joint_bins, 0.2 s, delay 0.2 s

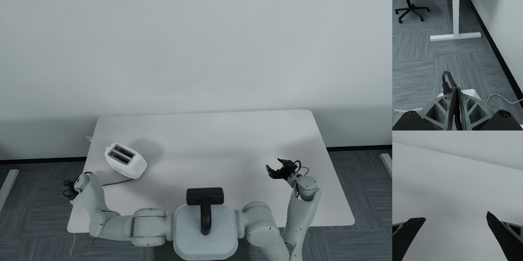R joints -117 -62 138 -114 6 35 64, 363 -408 181, 77 30 -56, 38 -92 4, 82. L joints 82 -37 -90 -46 -87 11 45, 297 804 26, 9 74 -66, 99 -12 1, 6. Camera -137 18 1308, 55 0 -84, -3 -100 -2

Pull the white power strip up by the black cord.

128 128 128 128 128 128 128 255 134 133 126 126 127 128 122 0
